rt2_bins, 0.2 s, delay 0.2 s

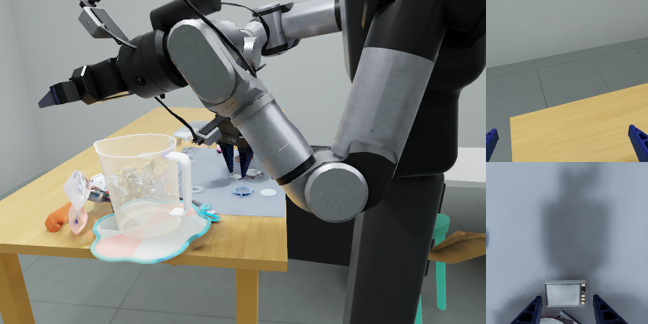R 308 -51 20, 0 0 -100, 84 -54 0, 41. L 534 221 240, 95 -14 -27, -15 -99 -2, 103. Camera 111 752 346, 21 -92 -34, -98 -22 0

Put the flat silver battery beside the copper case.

0 128 128 128 128 127 128 207 128 128 128 128 128 128 0
